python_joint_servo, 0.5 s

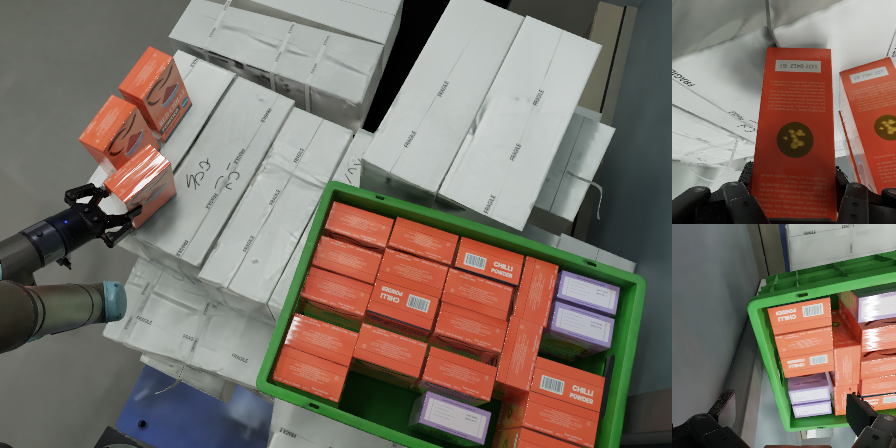R joints 44 -126 110 -95 -71 -40, 373 -375 430, 47 -1 -88, 2 100 1, 88. L joints 123 -61 134 -216 -129 35, 473 578 124, 86 -18 -48, 27 95 13, 61. Camera 244 -30 1271, 31 17 -93, 47 -88 0
right.servo_j([0.769, -2.206, 1.913, -1.652, -1.235, -0.697])
right.gripper.move(0.088)
left.servo_j([2.148, -1.063, 2.345, -3.772, -2.247, 0.603])
left.gripper.move(0.061)

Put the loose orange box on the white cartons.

left.servo_j([2.183, -1.042, 2.311, -3.747, -2.292, 0.450])
left.gripper.move(0.087)
